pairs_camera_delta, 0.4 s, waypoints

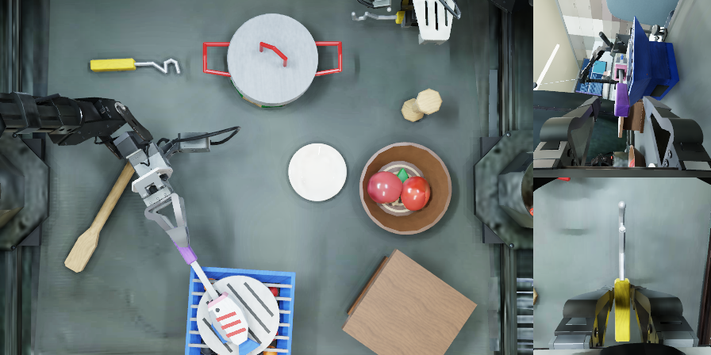R 234 -272 804, -18 3 98, -1 -100 3, 17. L -127 96 733, 55 83 -3, -9 9 99, 53. Camera 844, 1 -3 -100

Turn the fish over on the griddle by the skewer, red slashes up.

R: rotation rx=+0.0 ry=+0.0 rz=-0.1 grip=-17 | L: position x=+2 y=-2 z=-1 rotation rx=+21.8 ry=+32.7 rz=-1.0 grip=+1
